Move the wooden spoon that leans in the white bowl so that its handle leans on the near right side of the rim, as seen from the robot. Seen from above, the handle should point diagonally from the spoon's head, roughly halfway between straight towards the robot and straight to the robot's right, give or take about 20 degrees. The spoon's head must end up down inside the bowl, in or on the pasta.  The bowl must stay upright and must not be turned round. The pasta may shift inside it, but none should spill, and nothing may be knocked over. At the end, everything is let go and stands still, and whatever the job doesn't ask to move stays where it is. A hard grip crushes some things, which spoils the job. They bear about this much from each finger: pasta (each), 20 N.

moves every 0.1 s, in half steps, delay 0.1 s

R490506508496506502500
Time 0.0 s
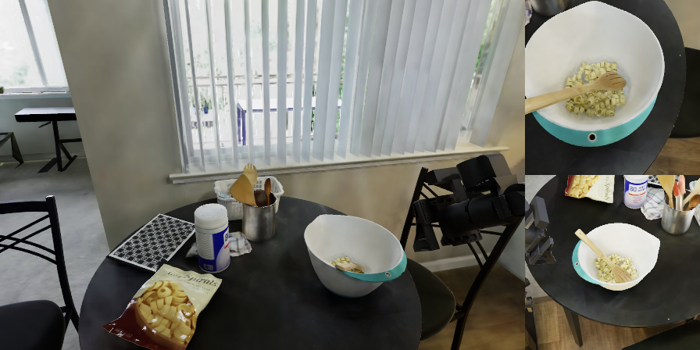C524 R596606394477567570596501530074

R482514516494514504500
R460532538484530506492
R440556556474544508492
R426578572466560512494
R426590572460570512500
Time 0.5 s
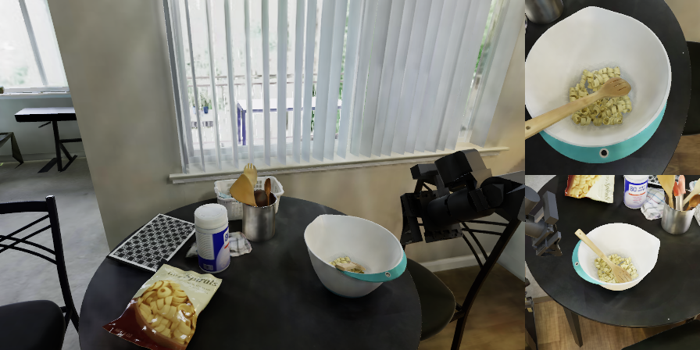C524 R588607401482570569598507519064

R430590568458578512492
R434590562456580512500
R442590548458576510494
R450592534456572508500
R462586518458562504500
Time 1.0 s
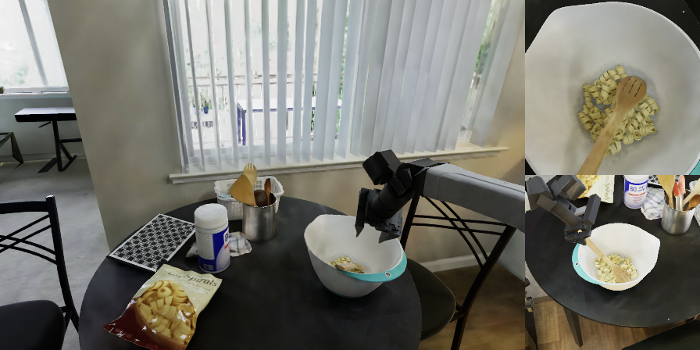C524 R570618420499581559595519476054

R470580506460552502500
R486570490464540496500
R494564480468530494500
R504556470472520490500
R510552466476512488500
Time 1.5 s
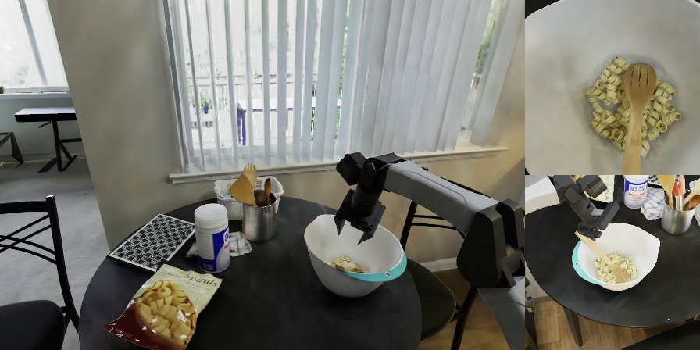C524 R562624428506588548584522450053

R512548468478506488500
R510546474482502488500
R508544478484502488500
R506544480484502490500
R506540482486500490500
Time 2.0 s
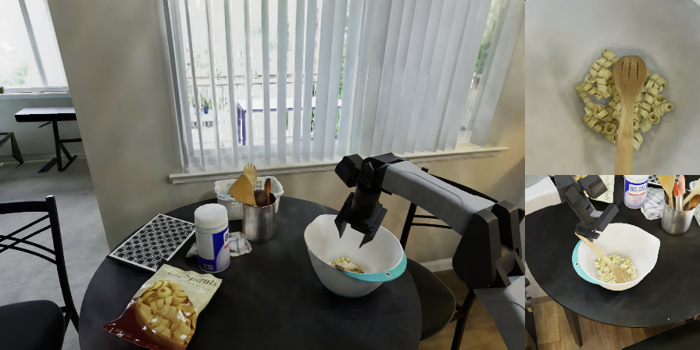C524 R563626426509590543582518446053

R504528488490500494500
R502510494
hold
hold
hold
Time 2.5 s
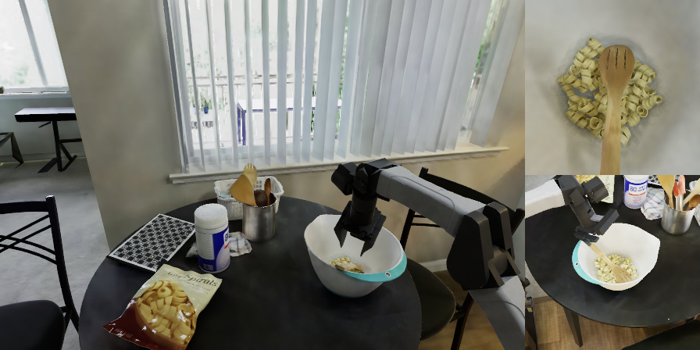C524 R563631423513592538582512445053

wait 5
R498514506498500498500
R498532510494500496500
R502572522490498494500
R510610528484498492500
R518622532486498492500
R516616540492498496500
R516582540
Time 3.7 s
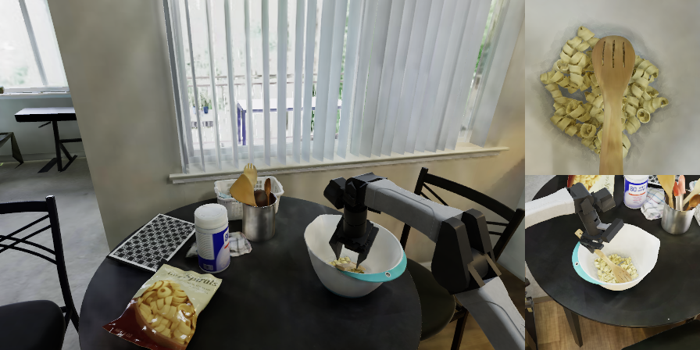C524 R563645426517594531583504444053

R514558538
R508536530
R504528520
R504526512
R506526508
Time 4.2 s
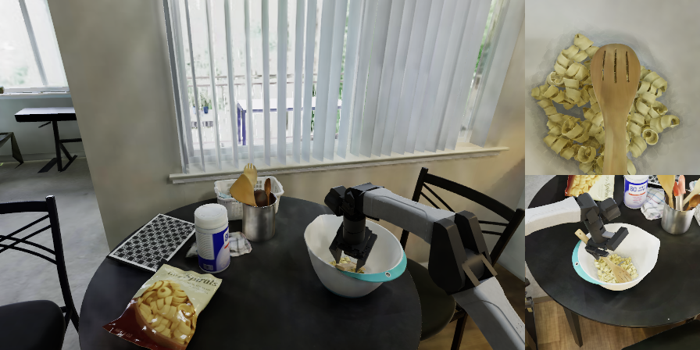C524 R564652430517593532582505444053

R508524506
R508522506
R506520506
R504514504
R500508502
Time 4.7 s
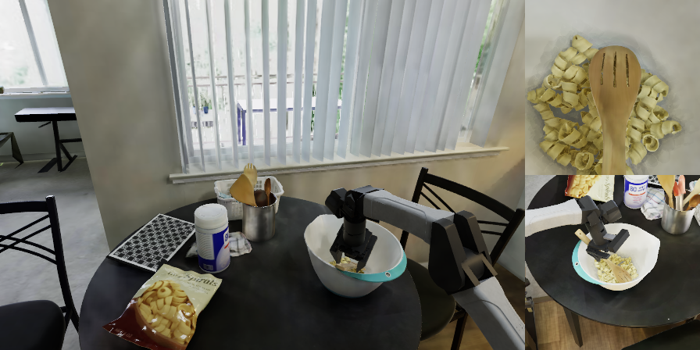C524 R565654431517593532583504444053

hold
R496498498
hold
hold
hold
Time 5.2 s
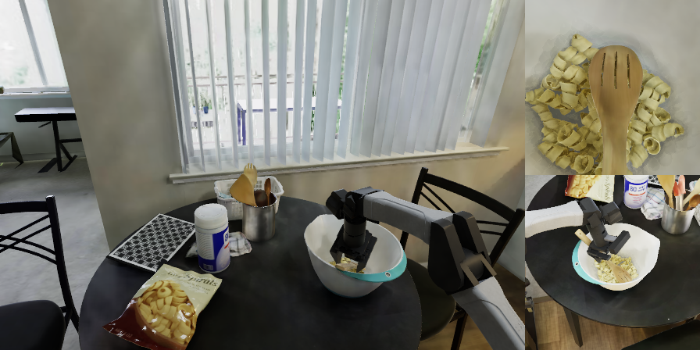C524 R565655431516594532583505445053

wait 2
R500496498500500500460
R500494500500500500460
R500494500500500500461
R500492500500500500482
R500492500500500500484
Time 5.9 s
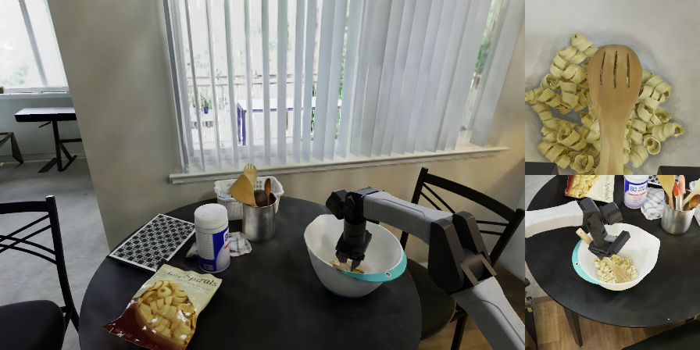C524 R565655431516594531583505445018

R500490500500500500484
R500474498502500498484
R498460496506500496490
R498442494508500496490
R500428494510502494490
R498428496512502494490
R498432500512502496490
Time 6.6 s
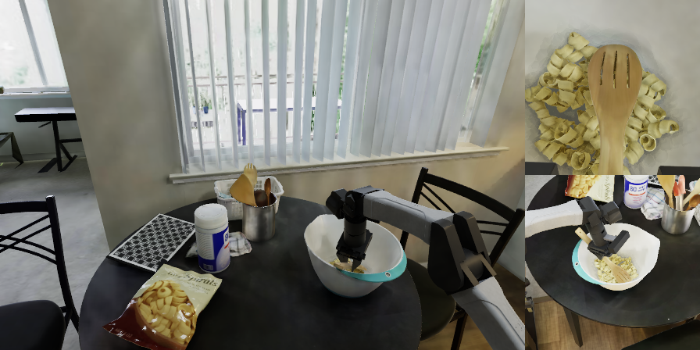C524 R565654430517594531583503445018

R500446498510502496490
R504450498508502498490
R502448502510502498490
R502448504510502500490
R500450504510502500490
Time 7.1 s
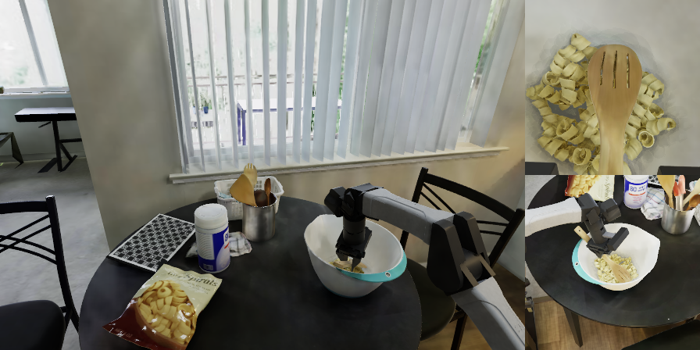C524 R565652430518593532584502445018

R498458502508502502490
R498468502506502502490
R498484502
hold
R502508498
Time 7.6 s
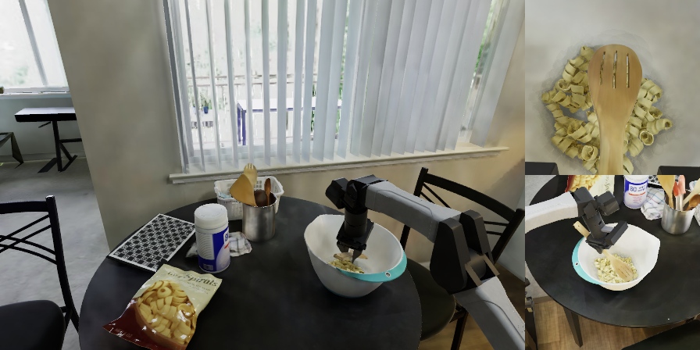C524 R565645431518592536583505445018

R502510498
R502510498
R500510498
R500510498
R500508498
R502510498
R500508498
R500508498
R506508496498488498490
R510508494498476498490
R520502496500448498490
R522480508504426504490
R524462524510404510490
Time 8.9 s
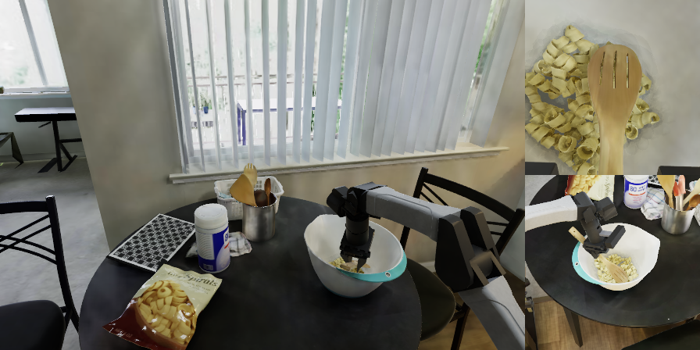C524 R568650425518593530590497456018

R530454538514392512490
R532460544514382512490
R528472544512376508490
R522482542510372506490
R522488538510372504490
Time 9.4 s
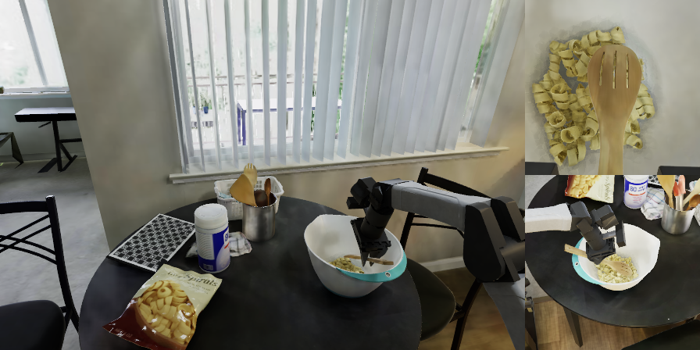C524 R577646427494594533599501514018

R518488542510376506490
R518490546508380504490
R514508540504394502490
R514536522496406498490
R510556500488426496490
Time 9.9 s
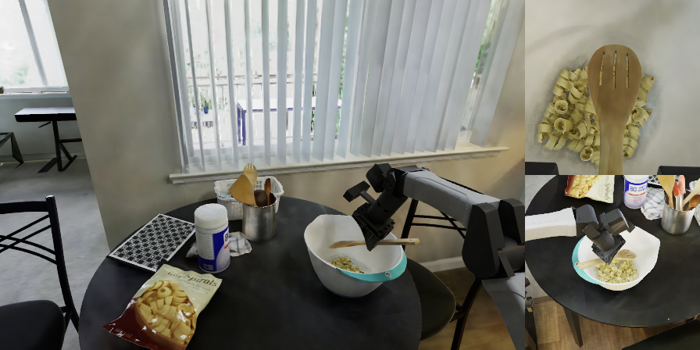C524 R582639436471591529569499572018

R508560492488442498490
R504560490490462500490
R502556496492476502490
R502558500494486502490
R504560502494492502490
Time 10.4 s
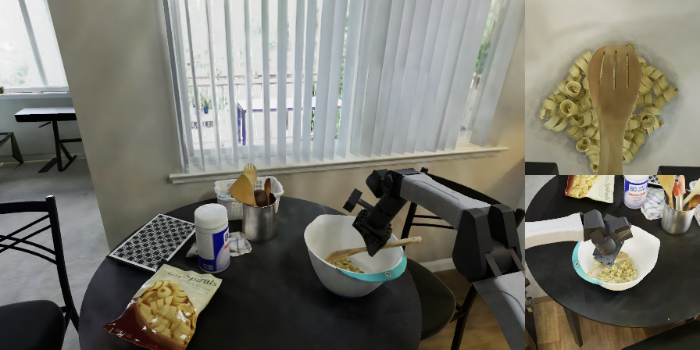C524 R583644435466593518548500588018

R504554506496494502490
R500538514500494504490
R498526520504496506490
R498526520504496506490
R500526518502496504490
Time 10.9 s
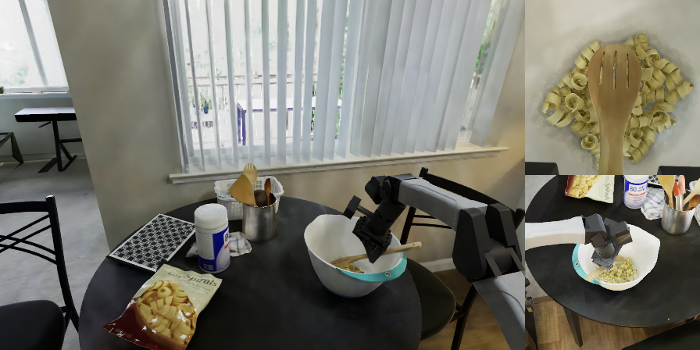C524 R583648434467593514546503589018

R500524516502496504490
R502522514
R500520512
R498518506
R498510502
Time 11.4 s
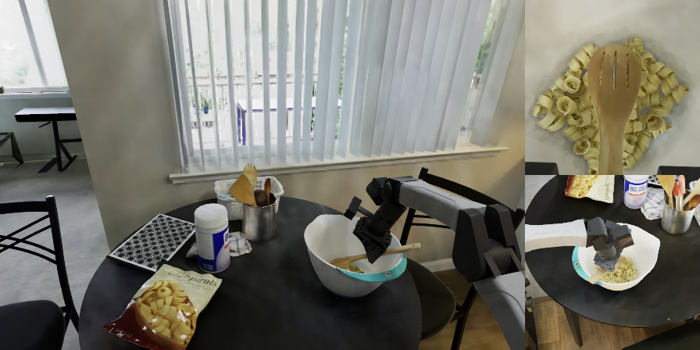C524 R583651436465593515545503589018

hold
R498492502
R498492502
R498492502
R498492502
R498492502
R498492502
R500492502
R500494500
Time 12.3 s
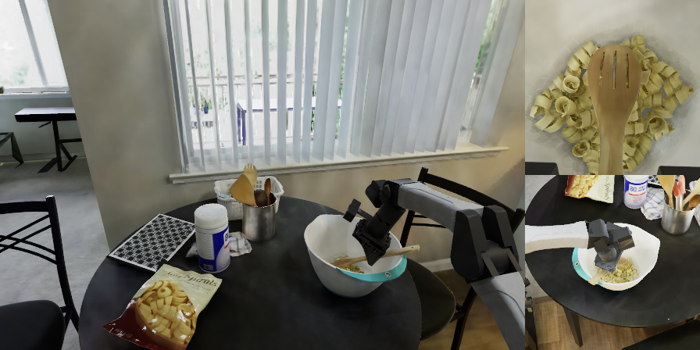C524 R583652436465593514545503589018

R500496500
hold
R502496500500500500537
R502494500500500500537
R506484496500500500534
R510476490500500500512
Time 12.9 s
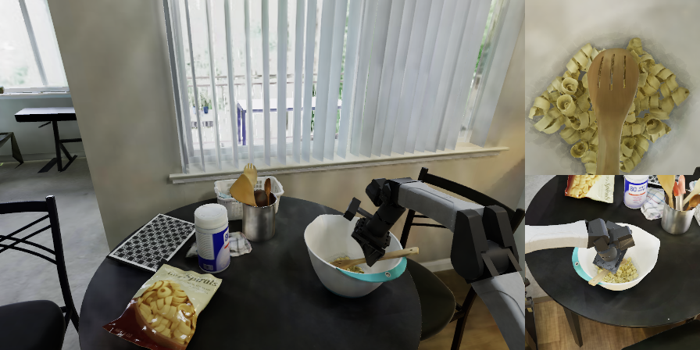C524 R583651437465592515545502589049

R522450482
R534420476500500500500
R548380468506500502521
R558350462512500502521
R550354460514500502511
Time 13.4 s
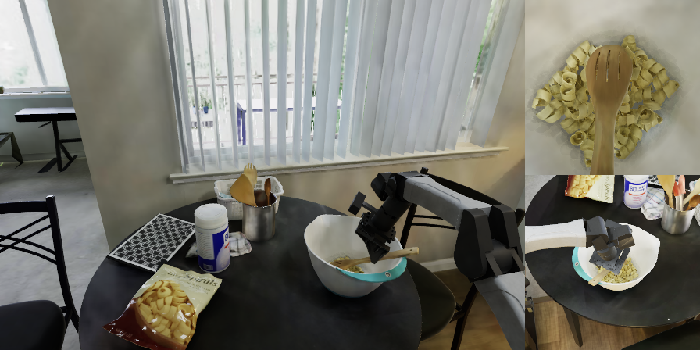C524 R587644436464592517545501589070

R538378462512498502500
R520426468504496502500
R510468472
R504490472492496500500
R506496474492498500500
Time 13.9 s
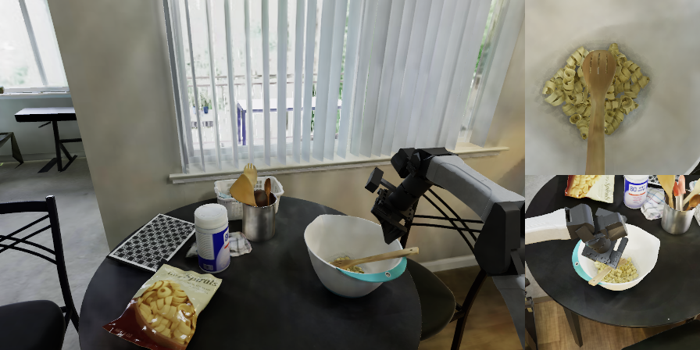C524 R592626434463589525545494589075

R506494478494498500500
R506494478494500498500
R506494480
R506494484
R504492490
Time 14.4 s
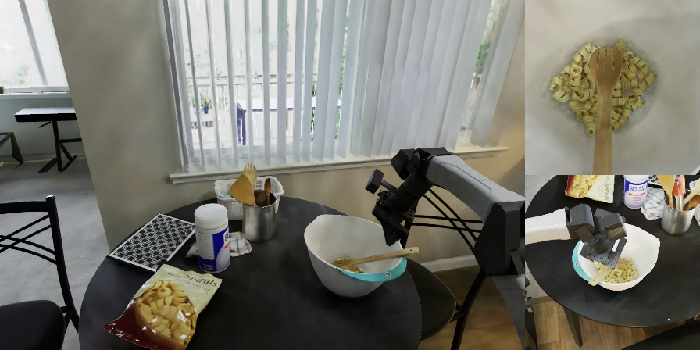C524 R592627433463590522545496589075

R504492494
R502494496
R502500500
hold
R502504504
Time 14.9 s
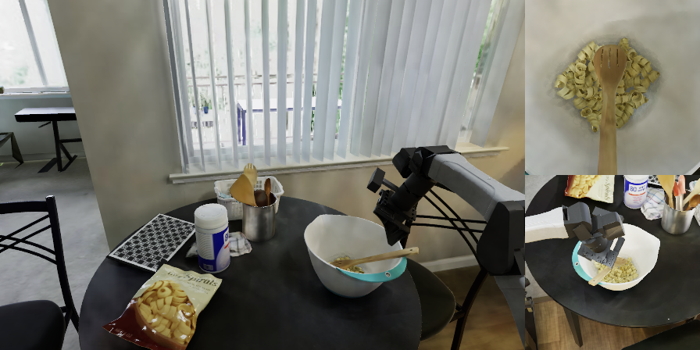C524 R593625431463590522545497589075

R502504504
R502504502
R502504502
R502504504
R502502504
R500500504
R500500504
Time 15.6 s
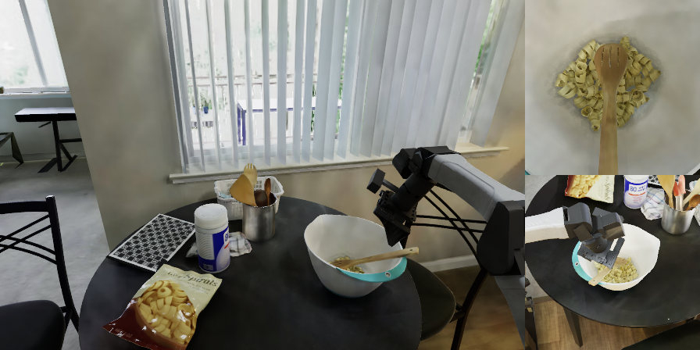C524 R593626431463590522545497589075

R500500504
R500500504
R500500504
R498500504
R498500504
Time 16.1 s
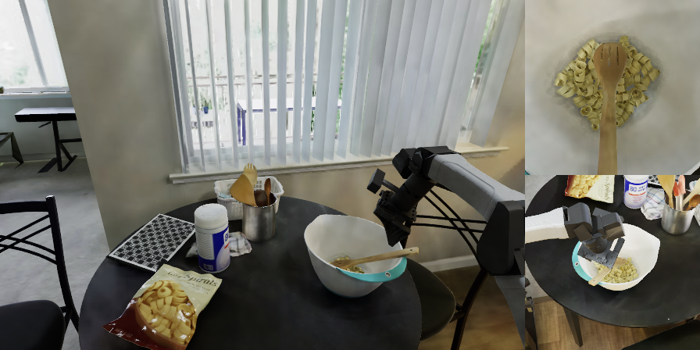C524 R593626431463591522545497589075

hold
R498500504
hold
hold
hold
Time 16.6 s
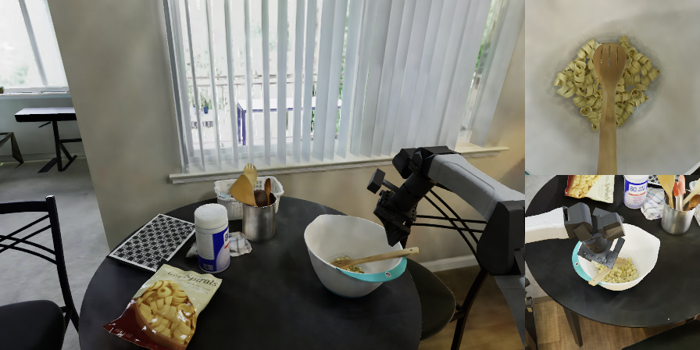C524 R593626431463590522545497589075

done
